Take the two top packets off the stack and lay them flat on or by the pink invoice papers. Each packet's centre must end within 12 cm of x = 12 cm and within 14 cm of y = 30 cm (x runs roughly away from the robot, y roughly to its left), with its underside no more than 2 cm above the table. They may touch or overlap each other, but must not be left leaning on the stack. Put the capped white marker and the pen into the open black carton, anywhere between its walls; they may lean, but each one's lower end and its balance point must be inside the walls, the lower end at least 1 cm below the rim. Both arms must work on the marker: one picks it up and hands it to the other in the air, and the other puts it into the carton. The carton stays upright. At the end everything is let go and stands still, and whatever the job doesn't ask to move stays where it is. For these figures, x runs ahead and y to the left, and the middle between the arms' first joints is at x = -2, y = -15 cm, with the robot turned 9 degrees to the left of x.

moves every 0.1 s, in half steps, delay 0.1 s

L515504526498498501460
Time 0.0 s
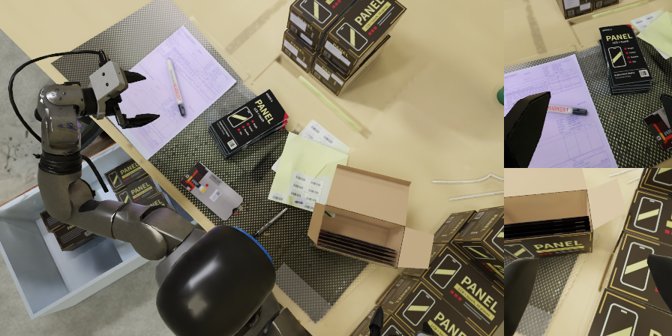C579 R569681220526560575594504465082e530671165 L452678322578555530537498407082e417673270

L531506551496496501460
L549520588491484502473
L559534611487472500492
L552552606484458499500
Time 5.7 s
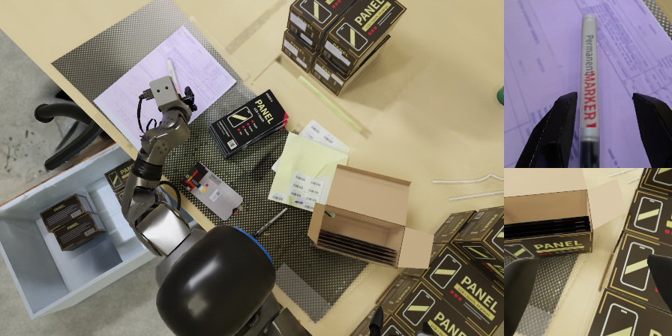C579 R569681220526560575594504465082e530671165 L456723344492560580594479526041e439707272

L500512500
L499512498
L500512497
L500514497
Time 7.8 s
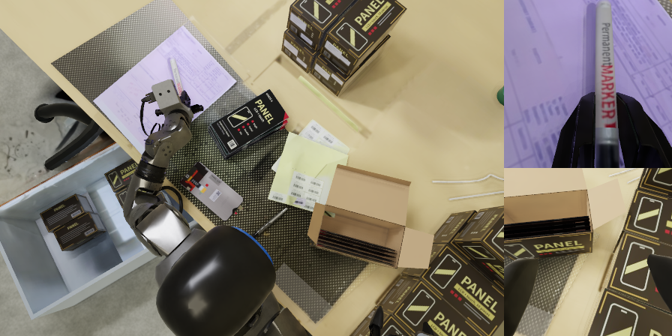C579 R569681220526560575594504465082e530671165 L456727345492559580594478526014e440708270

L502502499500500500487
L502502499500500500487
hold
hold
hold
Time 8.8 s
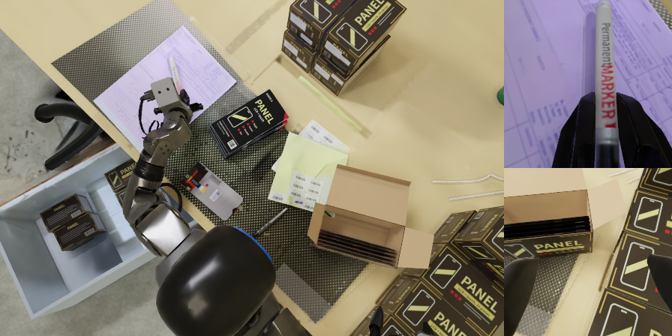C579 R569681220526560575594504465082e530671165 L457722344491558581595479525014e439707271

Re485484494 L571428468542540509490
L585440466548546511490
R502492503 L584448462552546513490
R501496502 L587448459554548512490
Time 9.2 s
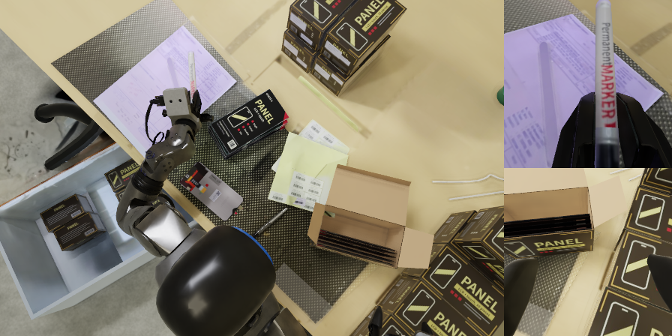C579 R568682220525561575594504465082e529669164 L466713340506543590598481502014e437707267

L588448454556548511490
L588448451556548511490
R501496514513496500468 L589448445556548511490
R500494530526492501468e500520500 L589450442554548509490
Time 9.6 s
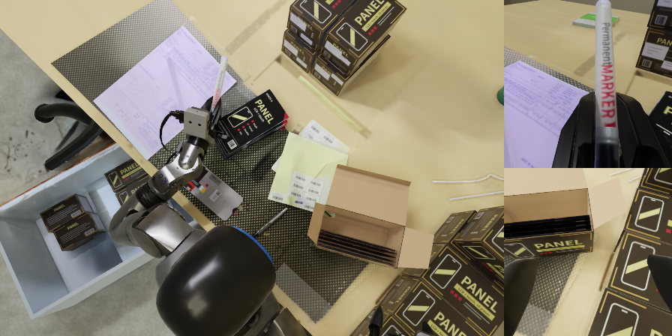C579 R569681220525560576594504466076e529670164 L483704331534511593594495466014e434707261

R499492556544484505482 L587452436556548508490
R496492574556478508500 L583456434554548509490
R489488588563472510500 L584458429554548509490
R481490594560466513500 L583458424554546509490
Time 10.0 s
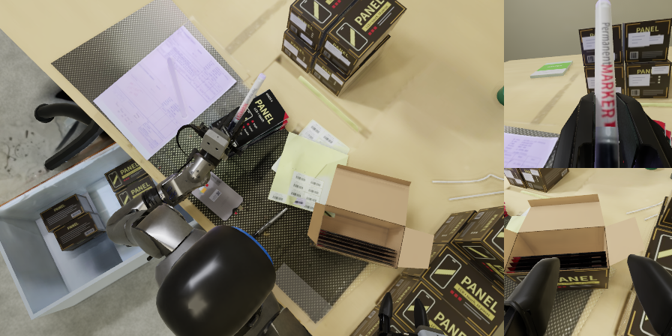C579 R569679230516536592597513478051e531678166 L498696321559485579580515443014e434706261

R467488603555458513500 L581460421554546509490
R456486608552454516500 L580460417553546507490
R437482613539446518500 L578462414555546506490e527510532
R424480615529438518500 L578462411554546505490
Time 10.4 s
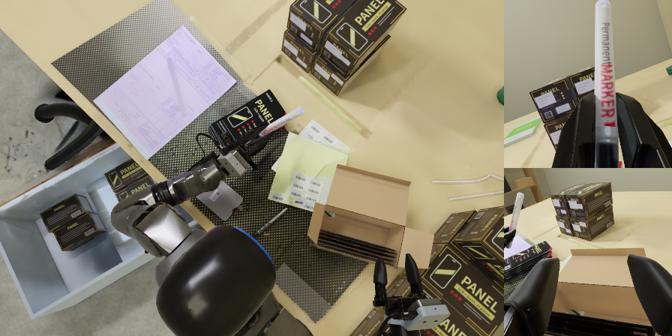C579 R564676249491503600597522508051e539687174 L513688307579466551561541432014e437707267

R410480606511434514500 L571466411549542505490
R406484594497436512500 L565470413546540505490
R421490565489450508500 L549480433536530505490
R441500545485462506500 L536486448527524502490
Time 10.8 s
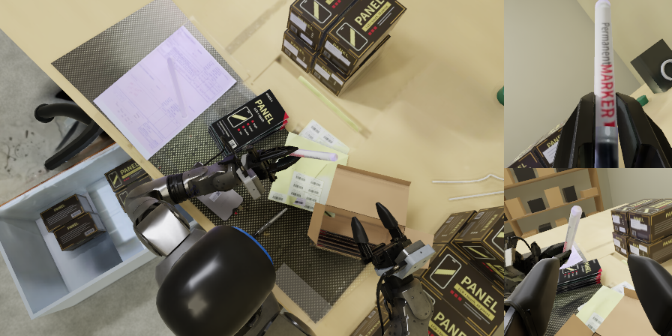C579 R549670267455492589585525545051e553687187 L526681293589457517543562435014e443708274

R467506520488480504500 L517496472512512503490
R483504508492490503500 L506498488506506501490
R492502499
R494496499
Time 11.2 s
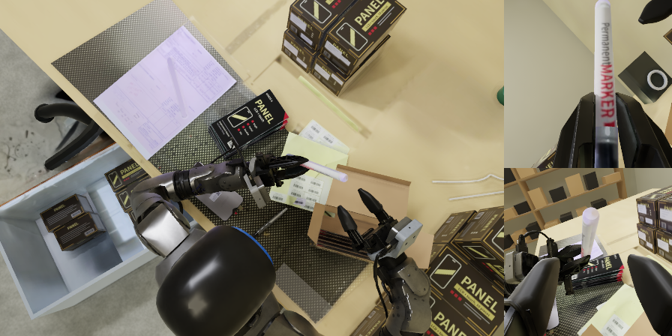C579 R544671271445496583579531553051e557684193 L529680288590457507537569438014e446708277

R494492499
R494492499
R494492499
R494492499
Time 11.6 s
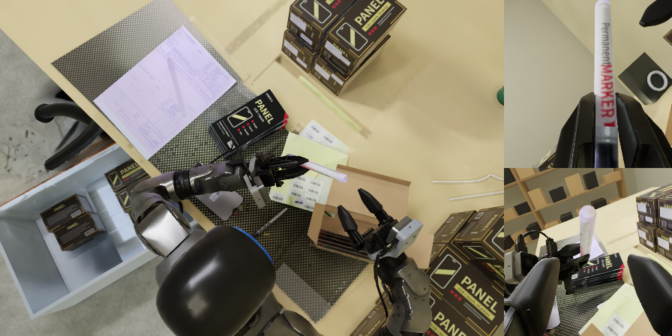C579 R544671271445496584579532553051e557684193 L529680288590457506537569438014e446708277

R494492499
R494494499
R497496500
hold
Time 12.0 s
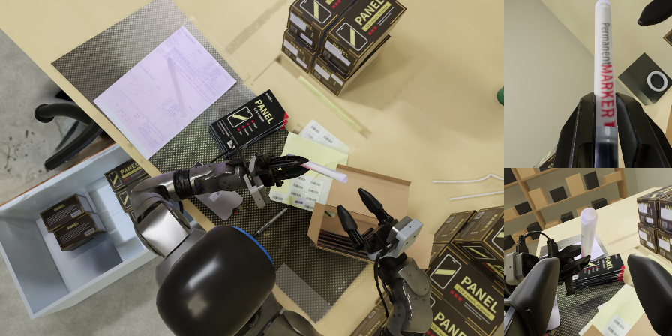C579 R544670271445496583578531554051e557684193 L529679288590457506537569438014e446708277

hold
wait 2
R486498515502500499491
R477496532502500499491
R465496544500498500495
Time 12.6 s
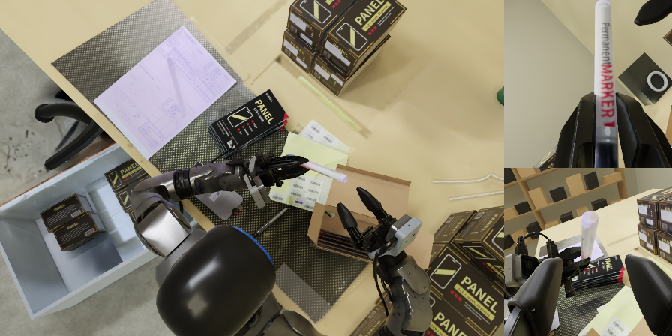C579 R543669273445496583579530554045e558684195 L529679288590457506537569438014e446708277

R463500548
R465502544
R467504540
R480504523497500500460
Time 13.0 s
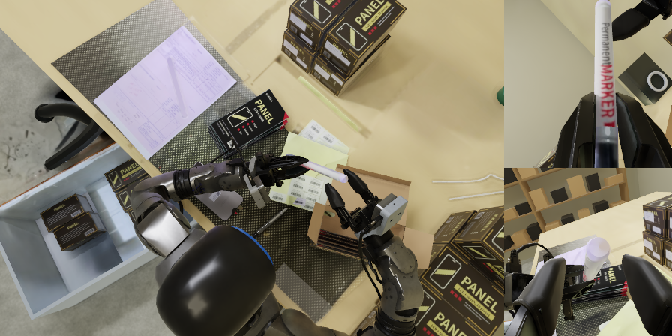C579 R537668281444495583579529555043e560686202 L529679288590457506537569438014e446708277

R490504510497500500460
R497504502500500500473
R496500501500498500487
R496500501500500500487
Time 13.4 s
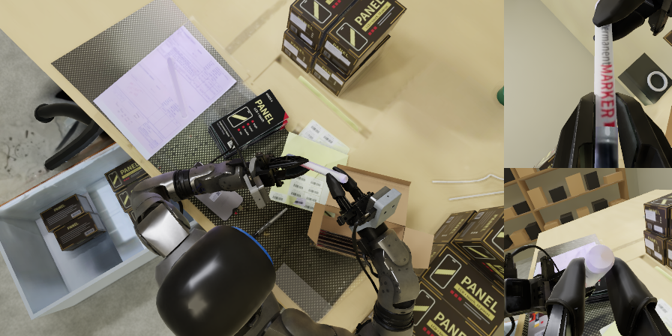C579 R536668283445496583579530554014e560686205 L529679288590457506537569438014e446708277

R496500501500500500487
R496500501
R494500499
R494500499
R496500498
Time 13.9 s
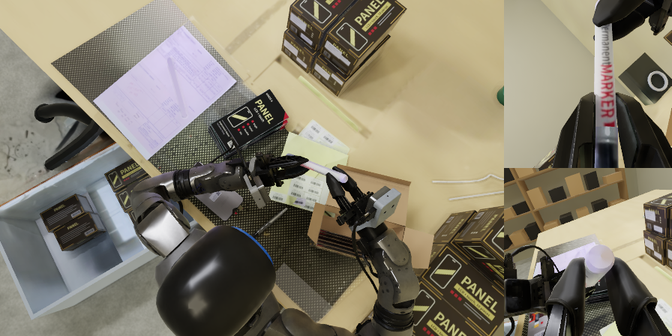C579 R536668283445496583579530554014e560686205 L529679288590457506538569438014e446708277

hold
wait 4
L502500499500500500537
L502500499500500500537
L500500500500500500528
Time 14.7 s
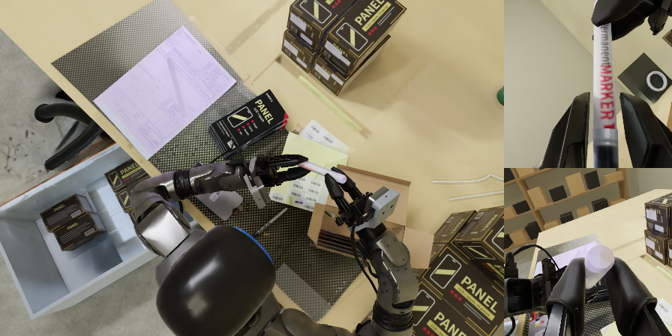C579 R535669283444497583579530554014e560686205 L529680287590457506537569438032e446708277

L498500501500500500509
hold
hold
hold
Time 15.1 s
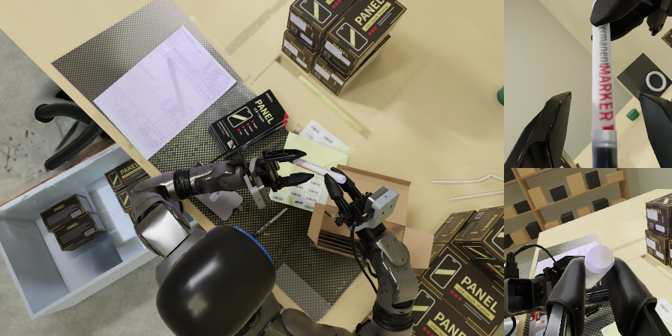C579 R535669283444497583579530554014e560686205 L529680287590457505537569438050e445707277

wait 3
L473512501
L446526498
R522486513503504490490 L457520510513496520528
R544472525507508482490 L485506524525492539528
R576474498490518467490 L504498535531490554515
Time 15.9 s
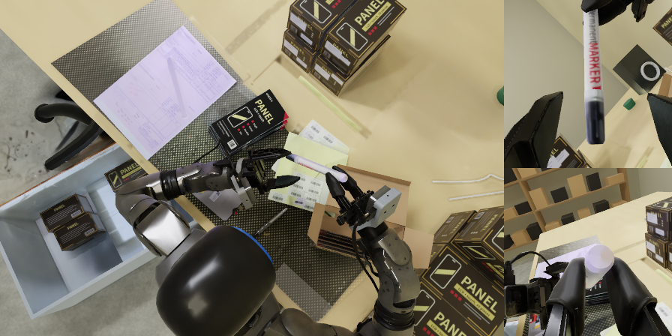C579 R535667283444496583578529555014e560686206 L523684288592462506534572440063e439705275

R598488464473526458490 L510502543529490561500
R601500421457530457490 L499510546523490567500
R591506401454530462490 L488520547519488568500
R577516389450528467490 L468532547513488570500
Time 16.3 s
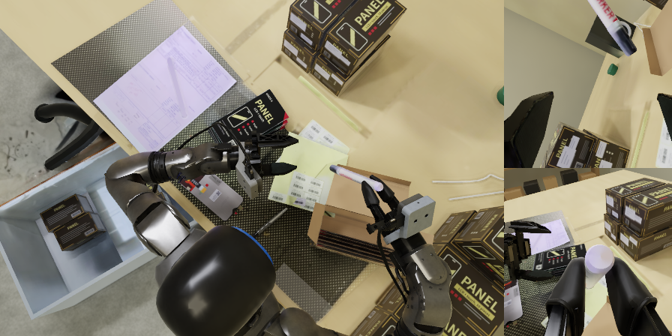C579 R551664279457519588590514541014e562673201 L524684293600496504505590457077e436695285

R566516392454526472490 L455538547509490571500
R548510414464520479490 L436548548503490570500
R536498435476516481490 L423554548500490570500e479444498
R522488466490510487490 L407560550496488571500
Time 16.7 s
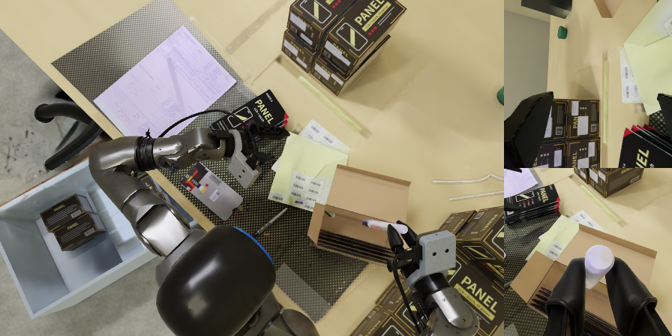C579 R563670259477553581597509522014e556660189 L515694301588546510460584463077e432681289

R514490485497506490490 L399560549495488569500
R505494496 L391564548491488564500
R505498496 L389562546490488560500
R505500496 L409548539494490545500
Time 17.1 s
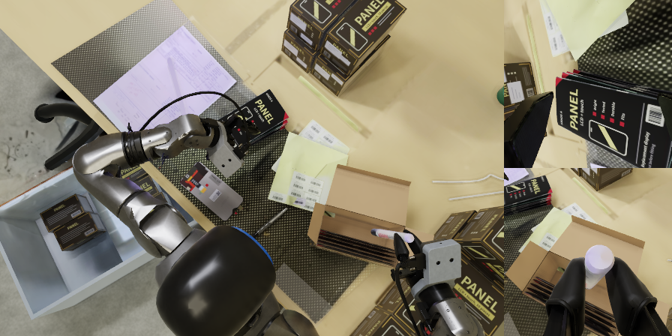C579 R565668256481556581598504520014e555660188 L497708306560580508431556455077e428674287

R506500498 L431534535498492534500
R504500499 L463516523500496517500
R504502499 L482504516502496509500
R504500499 L493500510
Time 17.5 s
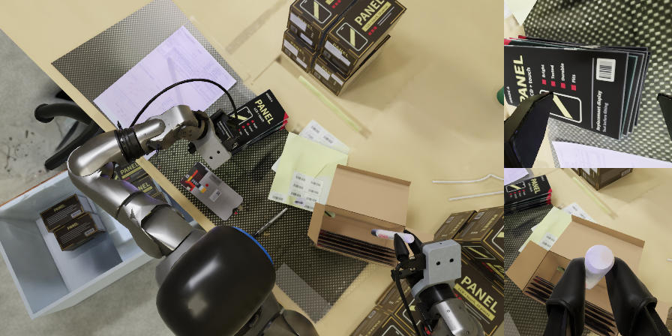C579 R565668256481556581598504520014e555660188 L486714310544590506423541451077e427673286

R503500498 L494498512
R503500498 L496498511
R503500498 L496498511
R504500499 L496498511
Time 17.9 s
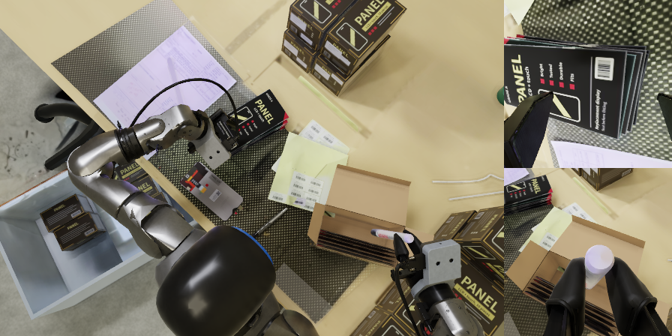C579 R565668256481556581598504520014e555660188 L486714310543590506423541451077e427673286

R506500498 L496498511
R504500499 L496498511
R504500499 L496498511
R506500498 L497498510
R506498498 L498498507
R504498499 L498498504
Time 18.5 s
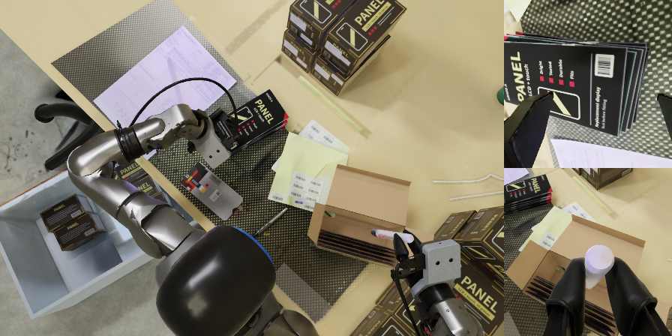C579 R565669256481556581598504520014e555660188 L486714311543590507423540451077e427673286

R506500498
R506500498
R506498498
R504498499
R504498499
R504498499
R505498496
R506498498
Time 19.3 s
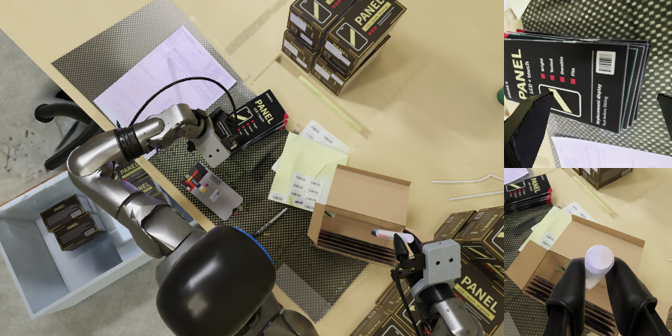C579 R565669256481556581598504520014e555660188 L486714311543590508423541451077e427673286

R506498498
R504500499
R504500499
R504500499
R503522500
R504546502
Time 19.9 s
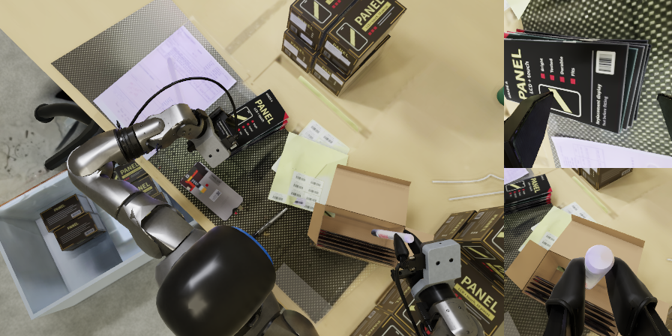C579 R565669256480556581598505520014e555661188 L486714311543590508423541451077e427673286

R504578505499504498490
R505592506498506494490
R504584505498506494490
R505566506498504491490
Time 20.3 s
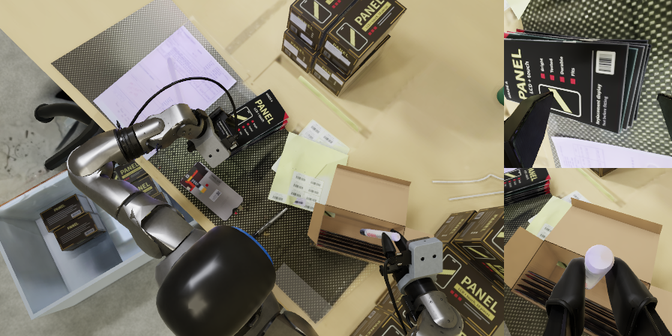C579 R564684257479556581598509519014e556673187 L486714311543590508423541451077e427673286

R505550506500502493490
R504546505498500494490
R502540503
R502538503
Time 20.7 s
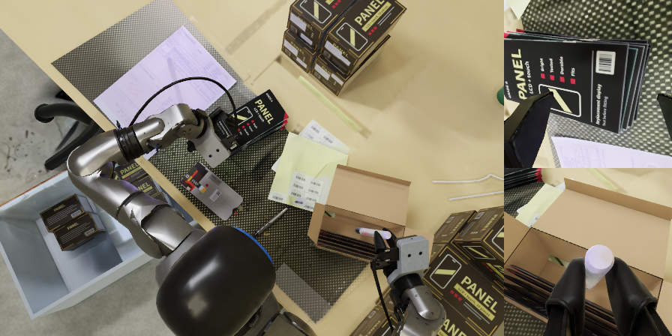C579 R564693258481556581598507518014e555679186 L486714311543590508423541451077e427673286

R501524502
R502510499
hold
hold
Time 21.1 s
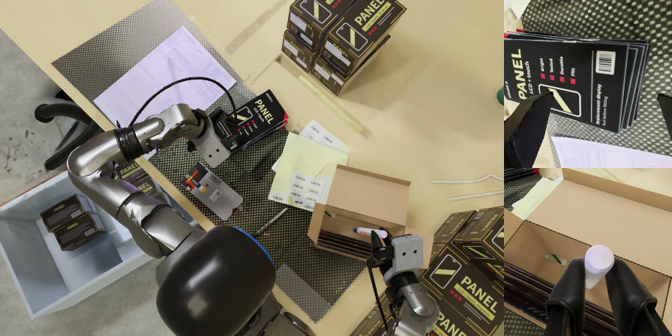C579 R564697258481556581598506519014e554681186 L486714311543590508423541451077e427673286

R504502499
hold
hold
hold
hold
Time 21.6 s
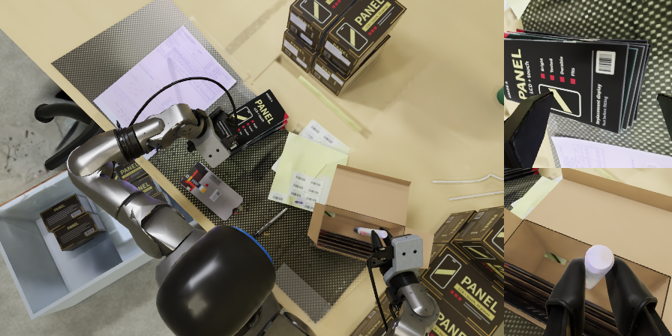C579 R564697258481556581598506519014e554681186 L486714311543590508423541451077e427673286

hold
hold
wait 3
R500500500500500500521
R500500500500500500521
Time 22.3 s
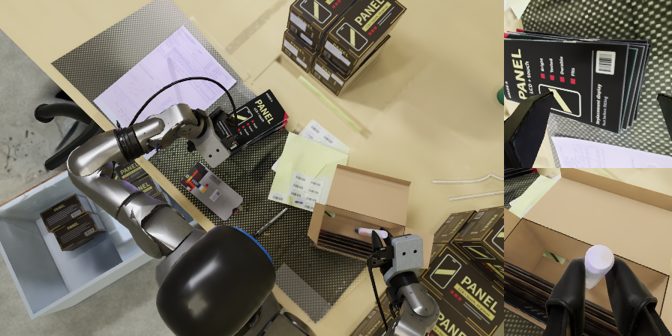C579 R564697258482557580598505518014e554681186 L486714311543590508423541451077e427673286

R500500500500500500516
hold
hold
hold
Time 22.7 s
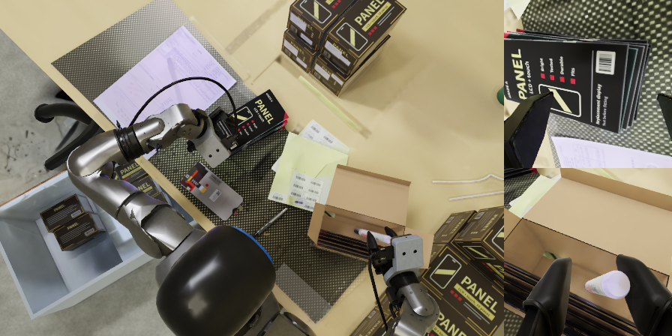C579 R564697258482557580598505518034e554681186 L486714311543590508423541451077e427673286

hold
hold
hold
R500470497
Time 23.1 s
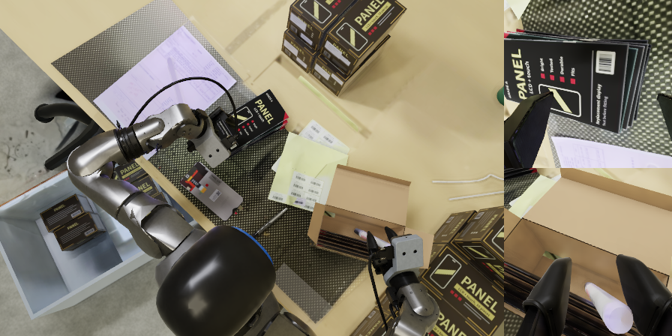C579 R564697258482557580598505518034e554680186 L486714311543590508423541451077e427673286

R501440494
R484432512496492481500
R465442529491482464500
R451478542485476454500
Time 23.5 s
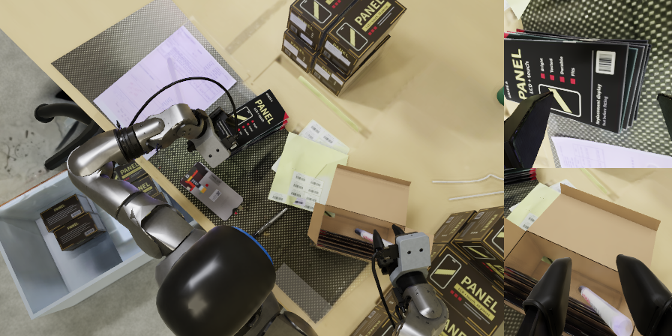C579 R564686260486559580598494521034e557674188 L486714311543590508423541451077e427673286

R450512540480476457500
R451532537478476461500
R454540532477476463500
R454546532472472456500
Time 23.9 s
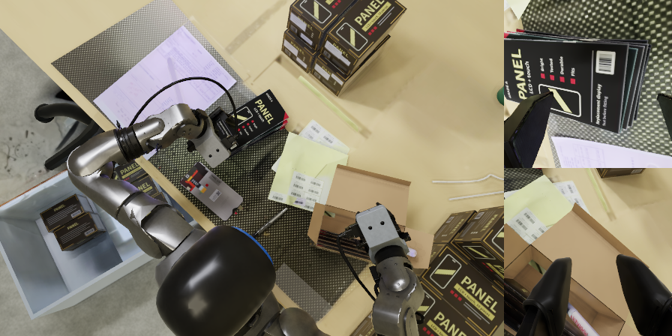C579 R554683268492567574586467539034e560664198 L486714311543590508423541451077e427673286

R457542535471470449500
R457540535472466446500
R457542533470464447500
R457542530470460450500
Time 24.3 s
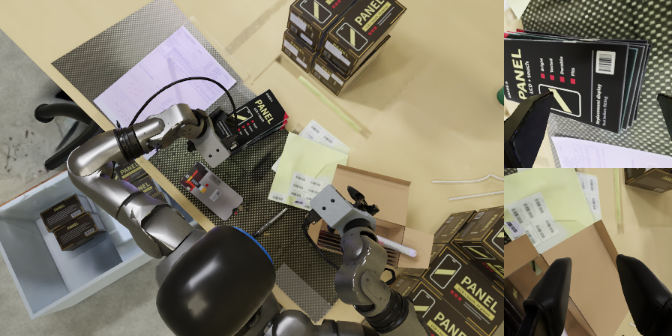C579 R544687275498577563561451562034e563660215 L486714311543590508423541451077e427673286

R455542529468458451500
R454544525467454457500e462444566
R456544521468452461500e457450560
R456550508463450471500
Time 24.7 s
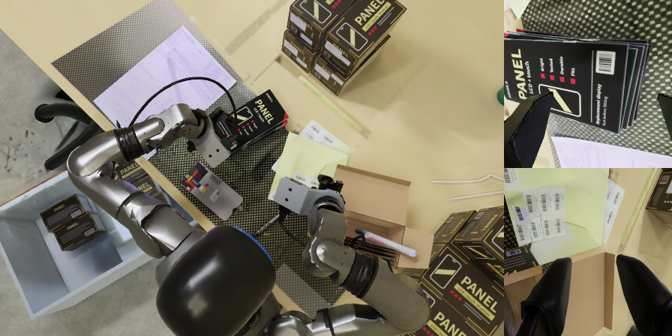C579 R535693280505586551528450582034e558652228 L486714311543590508423541451077e427673286

R454552505461446475500
R458550497458446481500
R458550491456446485500
R461552482452448493500
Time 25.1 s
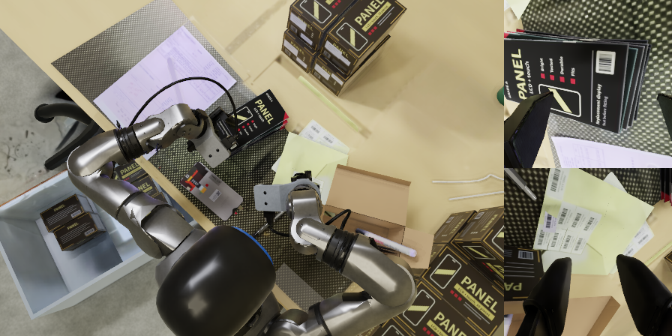C579 R525703279503596527487474596034e552647238 L486714311543590508423541451077e427673286

R465550477452448499500
R469552469449452506500
R471554462447454510500
R475550457448458514500
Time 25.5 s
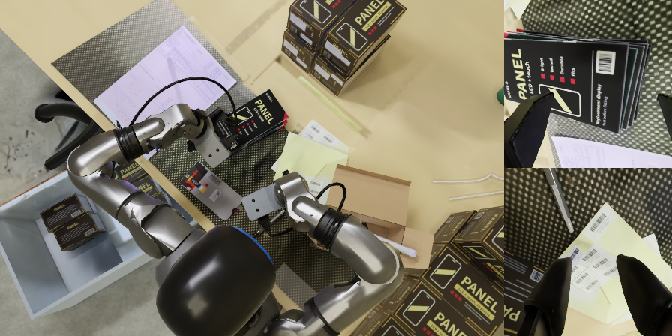C579 R518713274497600496457502590034e548652244 L486714311543590508423541451077e427673286

R480546457452464516500
R487534467462474513500
R491524474472480509500
R496508488485490504500
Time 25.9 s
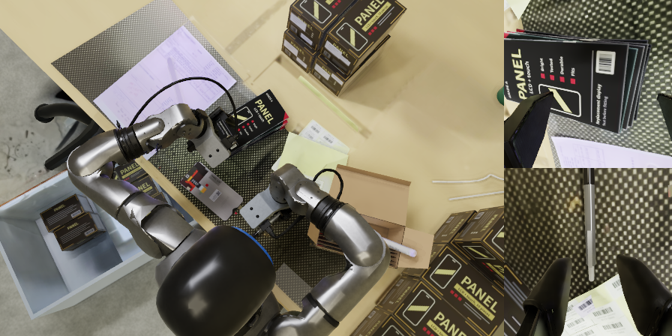C579 R514721266491594467439521576034e547660248 L486714311543590508423541451077e427673286

R498502497494496502500
hold
Re492490503
R500498503e492488503
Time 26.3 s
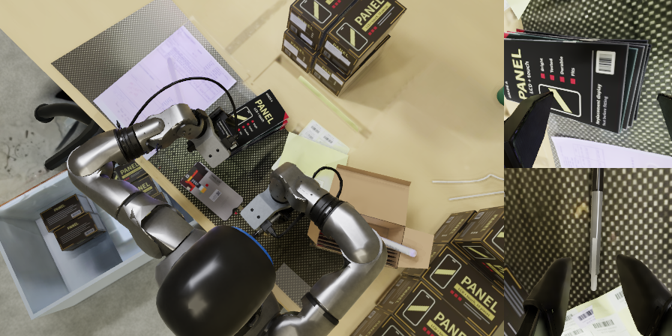C579 R514723265491592463436523573034e547662249 L486714311543590508423541451077e427673286

R497496502
R497496502
R497496502
R497496502
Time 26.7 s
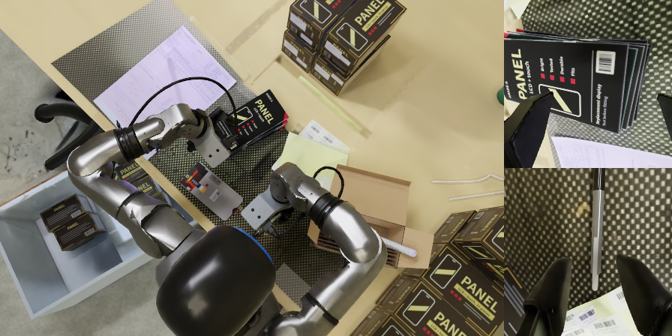C579 R514723265491592463436523573034e546661249 L486714311543590508423541451077e427673286

R498496504
R498496504
R498496504
R497496502
R497496502
R497498502
hold
R497498502
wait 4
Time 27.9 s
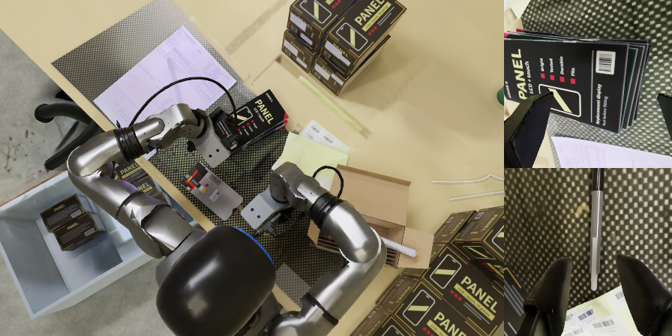C579 R514722265491592463436523573034e546661249 L486714311543590508423541451077e427673286

hold
hold
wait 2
R500504497
R500508493
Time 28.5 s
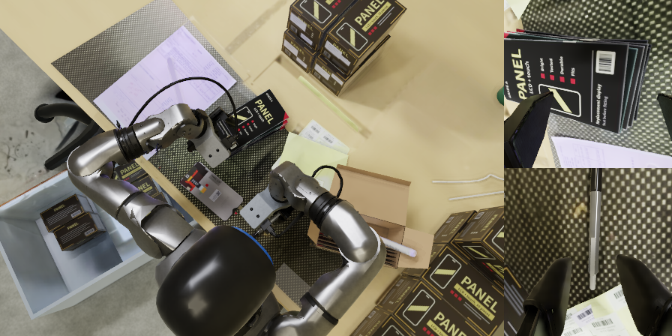C579 R514722265491592463436523573034e546661249 L486714311543590508423541451077e427673286

R500510490502502499500
R500512487
R502510489e499488498
R502512493e496492501
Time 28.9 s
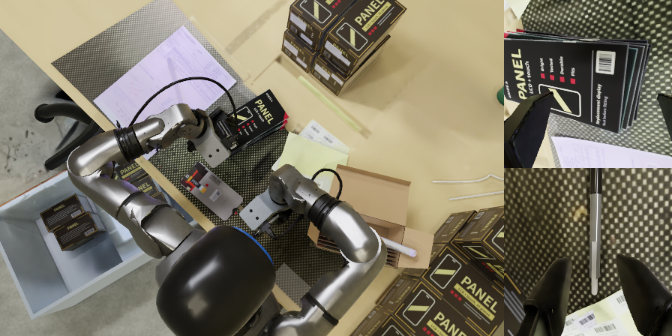C579 R514724264491593464437523575034e546661249 L486714311543590508423541451077e427673286

R501514494
R498514494
R499514496
R500514497
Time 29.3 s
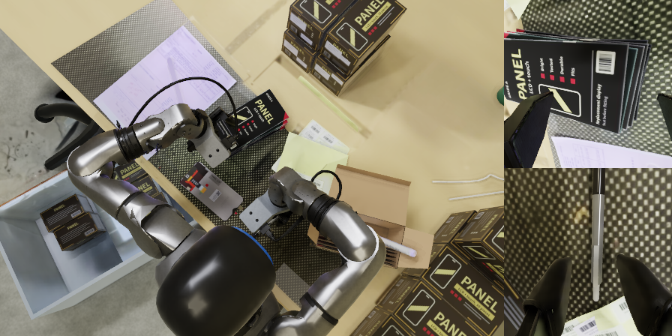C579 R514725263491593464437523574034e545660250 L486714311543590508423541451077e427673286

R502514499
R502514499
R502514499
R502514499
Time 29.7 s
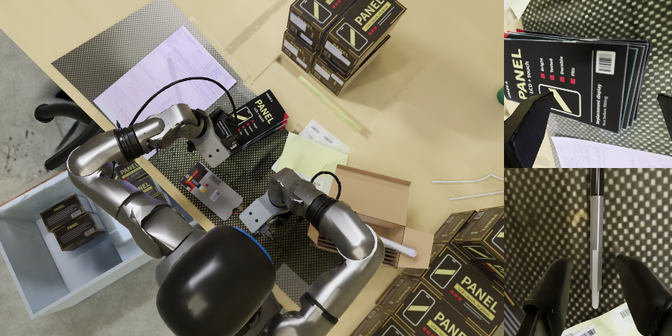C579 R513727263490592463437523575034e545661250 L486714311543590508423541451077e427673286

R502514499
R502516499
R502516499
R500500500
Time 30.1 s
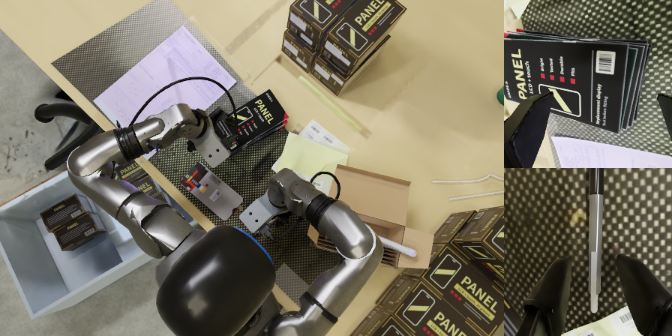C579 R513728263490592463437523574034e545662250 L486714311543590508423541451077e427673286

hold
hold
hold
R500504500
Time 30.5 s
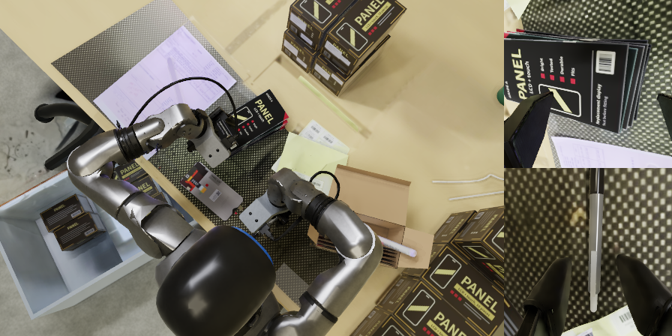C579 R513728263491592463437523574034e545662250 L486714311543590508423541451077e427673286

R500506497
R500506497498500501466
R502504496498500501466
R502502496497498500481
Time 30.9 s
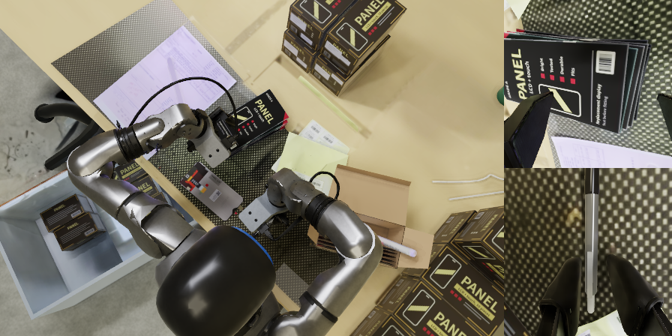C579 R513729264490593464437523575014e545662250 L486714311543590508423541451077e427673286

R503502498498498501493
R503502498500498500493
R503502498500500500493
hold
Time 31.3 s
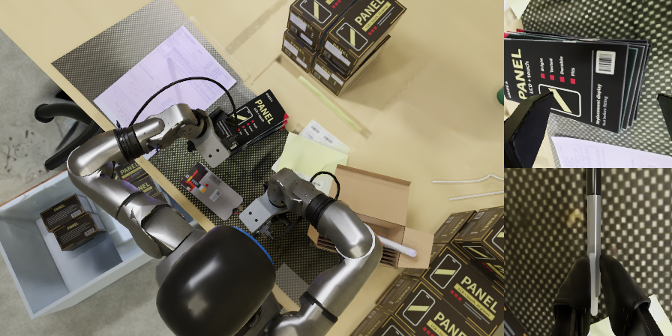C579 R513729263490592463437523574008e545663250 L486714311543590508423541451077e427673286

hold
hold
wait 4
R496474505
R490450513
